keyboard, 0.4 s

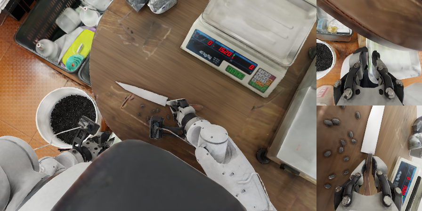R 50 958 164, -41 70 59, 3 -63 77, 13. L -174 1043 49, 58 67 46, 80 -38 -47, 10. Camera 991, 0 99 16, 100 0 0

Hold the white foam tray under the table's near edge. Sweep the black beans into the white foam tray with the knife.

R> a2 f2 x13 L> d3 r1 s2 x10
